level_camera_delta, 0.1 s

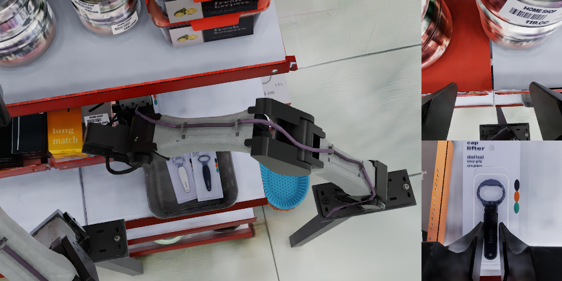R -149 1064 383, -11 59 80, 99 -4 16, 18. L -352 697 282, -13 53 84, 99 2 15, 87. Camera 1430, 0 96 29, 100 0 0

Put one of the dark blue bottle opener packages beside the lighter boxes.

R495520501494502502482 L500500500
